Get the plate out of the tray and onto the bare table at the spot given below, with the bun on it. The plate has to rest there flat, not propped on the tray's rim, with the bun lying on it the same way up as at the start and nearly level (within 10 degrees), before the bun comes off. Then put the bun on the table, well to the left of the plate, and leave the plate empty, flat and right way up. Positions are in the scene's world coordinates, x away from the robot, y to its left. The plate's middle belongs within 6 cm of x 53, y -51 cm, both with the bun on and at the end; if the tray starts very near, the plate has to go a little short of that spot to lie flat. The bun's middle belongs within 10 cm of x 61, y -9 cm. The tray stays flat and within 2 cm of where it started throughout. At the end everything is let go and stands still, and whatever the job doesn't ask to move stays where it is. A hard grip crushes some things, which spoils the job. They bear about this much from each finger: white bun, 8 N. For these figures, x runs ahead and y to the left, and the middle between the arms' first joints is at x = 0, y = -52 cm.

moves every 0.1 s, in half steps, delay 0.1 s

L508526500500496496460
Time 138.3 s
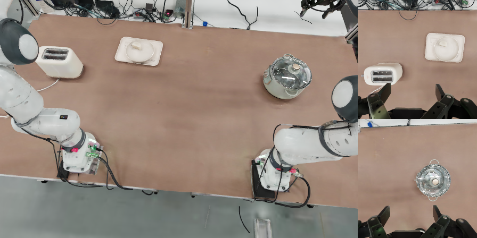C567 R642645431500600505600500491086e631602312 L379654475500600504600500494085e370608356

L514554502500492492460
L522578503502488488460
L528592501502486486462
L528594495502484484477
L526590489502484484487
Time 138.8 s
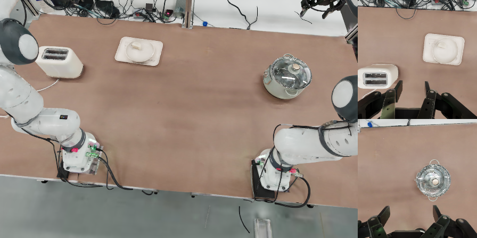C567 R642645431500600505600500491086e631602312 L382665478503600504600497497040e370608356

L524586485502482482500
L522582483502482484500
L522580483502482484500
L522580483504482484500
L524580485504482484500
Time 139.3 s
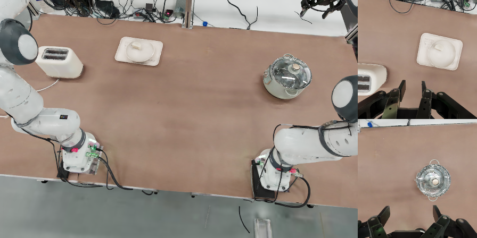C567 R642645431500600505600500491086e631602312 L387683478511599505599488505032e370608355

L522580485504482484500
L522578485502482484500
L524578487502482484500
L524578491502482484500
L526582495502482484500
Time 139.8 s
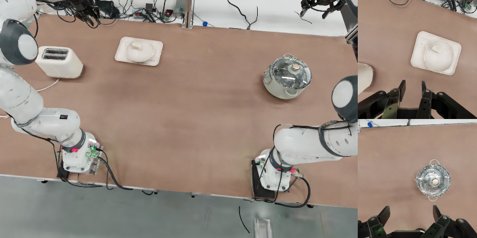C567 R642645431500600505600500491086e631602312 L391700478519598508597480513032e370608356

L528584499502482484500
L530586501502482484500
L534588503502484484500
L534586505502484484500
L534586507502486486500
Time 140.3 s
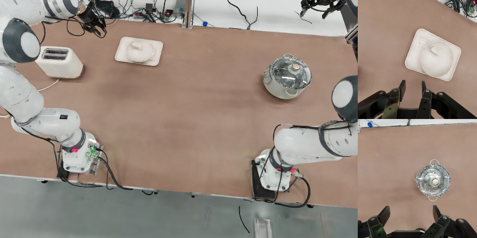C567 R642645431500600505600500491086e631602312 L395716477527596511593471523032e370609359

L534586507504488486500
L534586509504488486500
L534586509504488484500
L534584509504488486500
L534584509504490486500
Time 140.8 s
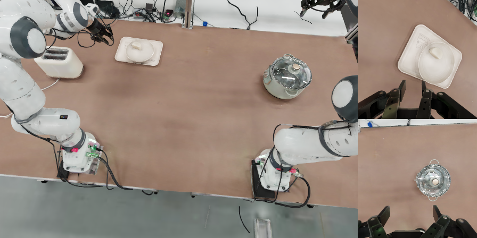C567 R642645431500600505600500491086e631602312 L401733479534593514588463531032e371613366

L534584511504490486500
L534584513504488486500
L522558511502492490500
L520552511502494492500
L520542515504494492500
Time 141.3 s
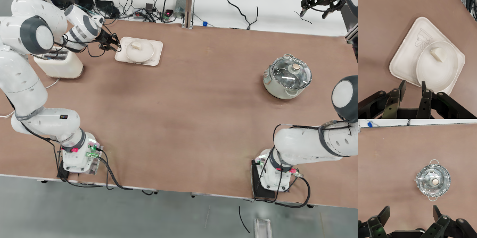C567 R642645431500600505600500491086e631602312 L407748479539590517582457537032e372618375

L521538521504494490500
L518528518504496492500
L515526520504498494500
L513522522504500496500
L513520520
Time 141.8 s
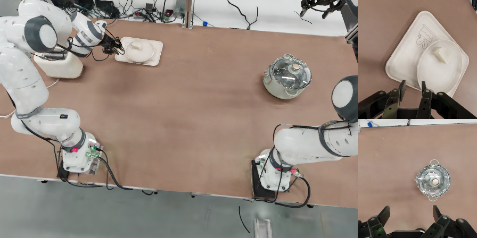C567 R642645431500600505600500491086e631602312 L409755480541589518580455539032e372622380

L513518520
L514516518
L514516518
L514516518
L514514518
